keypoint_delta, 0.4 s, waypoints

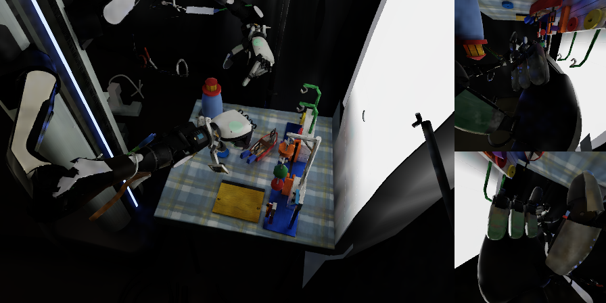R 20 706 579, -4 77 64, -85 31 -42, 49, tips 48 114 70, 59 47 83, 27 85 -4, 45 78 -12, 57 81 -32. L 34 671 847, -81 16 -56, 56 -3 -83, 89, tips 31 -132 75, 37 -17 85, 18 -76 6, 34 -76 -8, 48 -75 -21. Camera 815, 0 79 61, 100 0 0

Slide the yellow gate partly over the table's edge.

R497530448537512472527487527t500500500i500499500r500500500 L500500500503500496497500504t500500500i500500500
